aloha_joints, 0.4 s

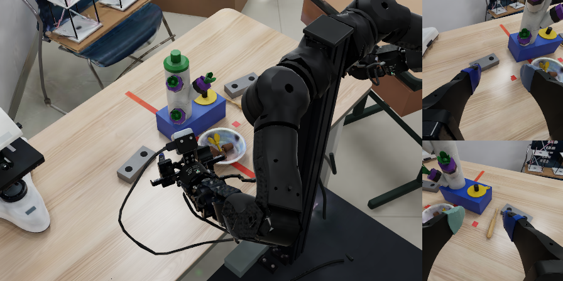R joints -58 42 10 115 31 7 25, 210 -196 210, 89 35 -30, 36 -93 -1, 49. L joints 55 -50 -9 115 -35 -3 -19, 213 204 212, 88 -36 -31, -38 -92 -1, 50. Camera -372 735 1126, 45 -50 -74, -74 -67 0
[0.954, -0.880, -0.151, 2.008, -0.614, -0.054, -0.337, 0.50, -1.016, 0.737, 0.183, 2.005, 0.536, 0.123, 0.428, 0.49]

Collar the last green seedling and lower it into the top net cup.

done
